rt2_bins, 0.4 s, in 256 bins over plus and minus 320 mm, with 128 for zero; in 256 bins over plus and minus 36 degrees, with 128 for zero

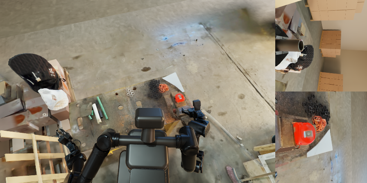R 352 -343 226, 78 18 -60, 24 -97 2, 107. L 133 702 150, 64 76 -10, 77 -64 2, 20. Camera -199 31 1430, 49 3 -87, 4 -100 -2

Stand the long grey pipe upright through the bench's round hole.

0 128 128 128 128 128 128 0 133 131 128 126 128 130 255
